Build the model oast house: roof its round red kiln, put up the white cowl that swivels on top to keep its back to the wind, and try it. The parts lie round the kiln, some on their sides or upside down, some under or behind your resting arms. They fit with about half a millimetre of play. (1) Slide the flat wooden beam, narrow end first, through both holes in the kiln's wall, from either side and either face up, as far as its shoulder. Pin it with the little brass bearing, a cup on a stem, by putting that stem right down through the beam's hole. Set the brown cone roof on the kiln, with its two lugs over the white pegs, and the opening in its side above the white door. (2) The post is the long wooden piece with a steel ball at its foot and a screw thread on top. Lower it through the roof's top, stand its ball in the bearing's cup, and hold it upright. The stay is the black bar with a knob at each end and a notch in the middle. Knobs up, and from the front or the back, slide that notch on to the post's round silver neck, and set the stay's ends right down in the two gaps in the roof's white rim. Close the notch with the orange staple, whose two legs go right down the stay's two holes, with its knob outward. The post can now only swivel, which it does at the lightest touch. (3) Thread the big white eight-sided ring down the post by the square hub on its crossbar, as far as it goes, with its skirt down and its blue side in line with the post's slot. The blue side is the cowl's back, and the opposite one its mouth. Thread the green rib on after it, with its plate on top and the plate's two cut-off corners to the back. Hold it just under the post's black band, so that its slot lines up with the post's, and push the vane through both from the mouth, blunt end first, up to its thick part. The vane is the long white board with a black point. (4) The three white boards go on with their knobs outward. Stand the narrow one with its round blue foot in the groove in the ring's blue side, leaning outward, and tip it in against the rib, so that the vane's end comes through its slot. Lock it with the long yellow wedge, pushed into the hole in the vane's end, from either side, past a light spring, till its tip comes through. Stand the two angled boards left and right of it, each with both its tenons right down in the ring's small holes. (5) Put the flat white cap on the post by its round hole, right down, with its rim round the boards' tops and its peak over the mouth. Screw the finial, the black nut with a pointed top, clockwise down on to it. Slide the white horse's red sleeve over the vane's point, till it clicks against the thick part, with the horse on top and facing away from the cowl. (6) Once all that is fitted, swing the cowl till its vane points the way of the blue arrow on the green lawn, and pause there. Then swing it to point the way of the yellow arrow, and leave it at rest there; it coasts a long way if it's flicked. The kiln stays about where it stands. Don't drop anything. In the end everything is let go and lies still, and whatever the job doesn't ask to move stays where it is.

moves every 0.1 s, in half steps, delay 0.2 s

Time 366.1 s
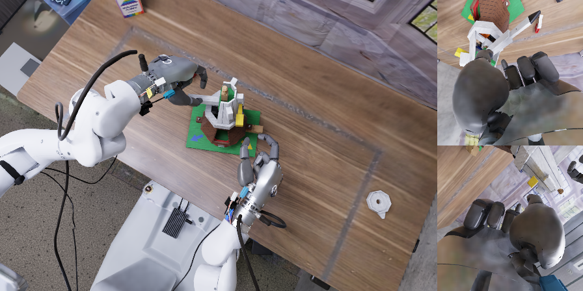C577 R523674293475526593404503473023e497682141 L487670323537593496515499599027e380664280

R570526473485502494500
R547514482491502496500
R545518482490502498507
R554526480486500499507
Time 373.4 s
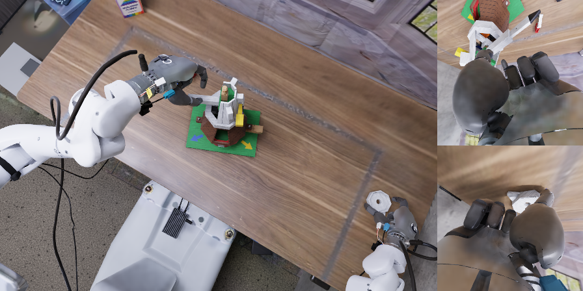C577 R632738254494594533402501479082e541659161 L487669323537593496515499599027e379661282

R500502500500500500460
R498502501500500500460
R498502501500500500460
hold
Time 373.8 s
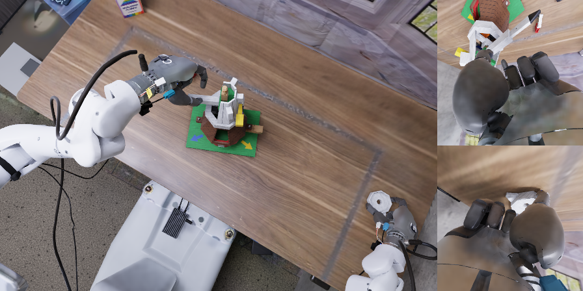C577 R633738254494594534402501479067e541659161 L487669323537593496515499599027e377663280

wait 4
R491484502501500502490 L480504479498506491500
R485464503 L461510456496510483500
R487448503503500503490 L445516446492510480500
R470452507508500508490 L447518453490512479507
R446466512513500513490 L451514464493510478507
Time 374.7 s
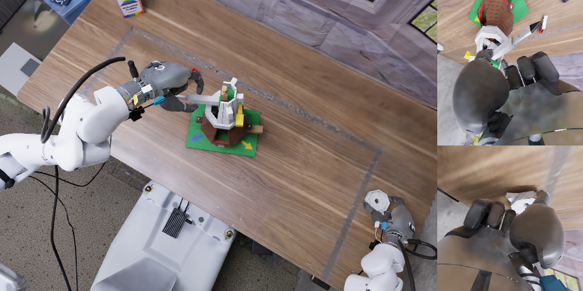C577 R630734255491593535402499479067e540659158 L482670315546588490521500598027e369668272

R434476511515498514490 L451516472493508478500
R460484505508500508490 L467514484495504487500
R461482507508500508490 L468514488494504488510
R448476513513500513490 L472510479494510482510
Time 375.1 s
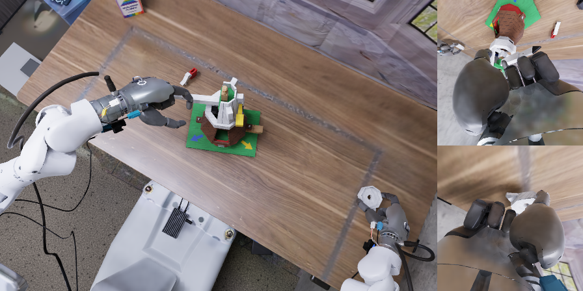C577 R619729258483589542403492478067e538659151 L475673309556581483529501596033e356675254

R433474515515500516490 L464516477492510480505
R459484507508500508490 L471516493494502488500
R459482509510498509490 L473516494494502488510
R448476513513500513490 L479512485494510482510
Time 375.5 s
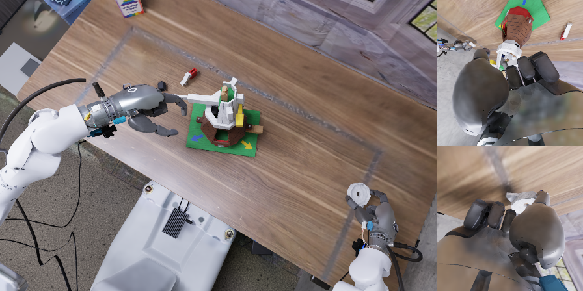C577 R608726260475584549404485477067e535660146 L471674304564573476536500593042e350678241

R433474515515500516490 L471520485492510480505
R459482509510500509490 L476518497494504488500
R459482507510500509490 L480518497494504490510
R448476511513500513490 L486512491494510482510
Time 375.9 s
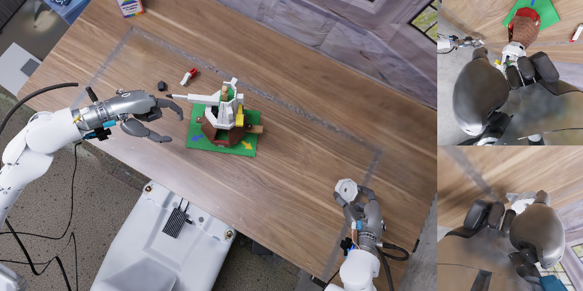C577 R597723263468577555406479475067e531662142 L468676301570564468542499591050e347679232

R433474515515500514490 L481520492492510480505
R461482509508500508490 L484518498494504488500
R459482509508500510490 L487516501494506488510
R450476513513500513490 L491512496494510482510e501500502
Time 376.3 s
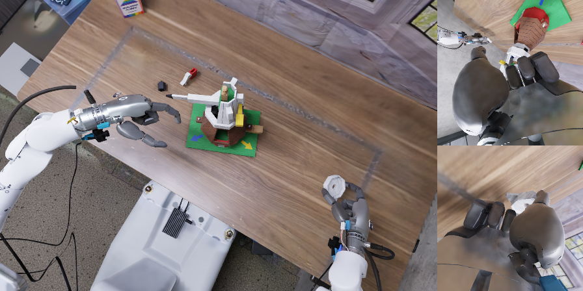C577 R585719265461569561408472473067e526665138 L465678298575553461549496587062e347679228

R433474515515500514490 L488518499492510480505
R459484507510500509490 L492516500496506489500
R459482509510500509490 L497516503494508488510
R450476511511502513490 L500510500494512482510
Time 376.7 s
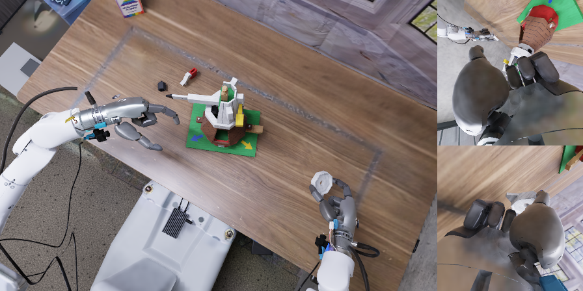C577 R575716268456561566410467470067e522667136 L464680298577544455553494585068e348680228

R433474515515500516490 L499518504492512480505
R459482509510500509490 L499514504494508488500
R459484509510500509490 L503512507494508488506
R448478513513500513490 L504508507496510483506
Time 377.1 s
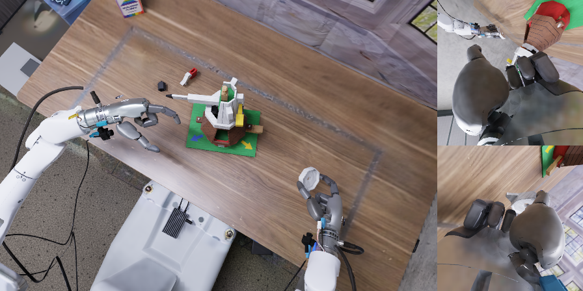C577 R565713270451551571413462468067e517670134 L463682298578533447558491581077e352681232

R433476515515500516490 L508516510494512480500
R457484509508500508490 L506512508495508487500
R455486510510498510490e483504492 L515512516495508487500
R445480514513500513490 L518510521494512482500
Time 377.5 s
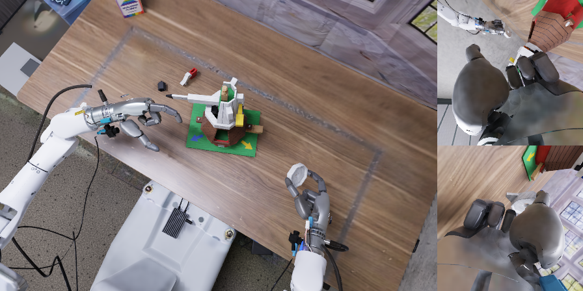C577 R554709273447541574417457465067e511672133 L464683299578522441562487577082e359682238

R429480514515500516490 L524514528492512480500
R453486510508500510490 L518510521497508487500
R455486510508498510490 L512506509
R445480514513500513490 L504500501
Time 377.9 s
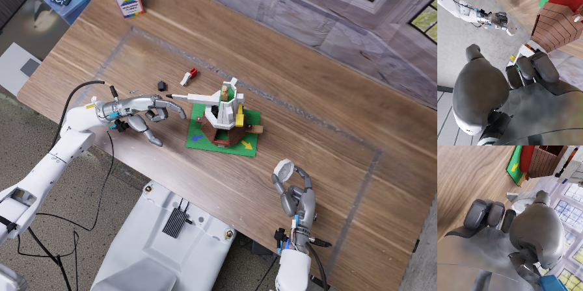C577 R543706275444530577421453461067e505675131 L467685303575511435566482573082e367683246

R428478516515500516490
R453488508510500510490
R455484508510498510490
R444482512511500513490
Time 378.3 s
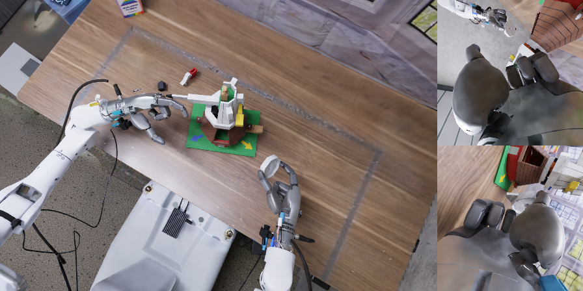C577 R533703278442519579425450457067e500676131 L468685303575511435566481573082e369683248

R428478516515500516490
R453486510510498510490
R455486510510498510490
R446482512511500513490
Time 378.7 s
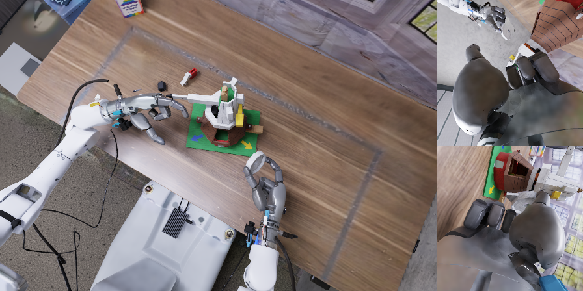C577 R522700280440508580430447452067e493678131 L468685303575511435566481573082e369683248

R427482516514500518490
R453486510510500510490
R455488510508500510490
R446484512511500513490
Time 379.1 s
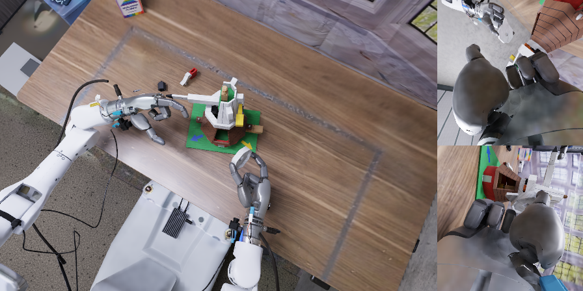C577 R511696283440496580435445448067e487679132 L468685303575511435566481573082e369683248

R427480516515498516490
R455492508508500510490
R457492509507500512490
R446486512511500513490
